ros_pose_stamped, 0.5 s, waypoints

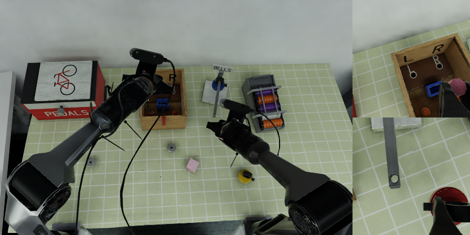R 317 -227 100, 41 -17 -90, -36 -93 2, 30. L 434 11 230, 63 -21 -75, -32 -95 -1, 15. Camera -1 -7 909, 41 -6 -91, -5 -100 4
right_pose: {position: {x: 0.3169, y: -0.2269, z: 0.0998}, orientation: {x: 0.957, y: -0.178, z: 0.223, w: 0.050}}
right_gripper: {position: 0.0299}
left_pose: {position: {x: 0.4335, y: 0.0110, z: 0.2299}, orientation: {x: 0.922, y: -0.151, z: 0.353, w: 0.054}}
left_gripper: {position: 0.0146}

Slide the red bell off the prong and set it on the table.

right_pose: {position: {x: 0.3206, y: -0.2603, z: 0.0587}, orientation: {x: 0.951, y: -0.211, z: 0.219, w: 0.052}}
right_gripper: {position: 0.0190}
left_pose: {position: {x: 0.4335, y: 0.0112, z: 0.2300}, orientation: {x: 0.922, y: -0.151, z: 0.353, w: 0.054}}
left_gripper: {position: 0.0000}
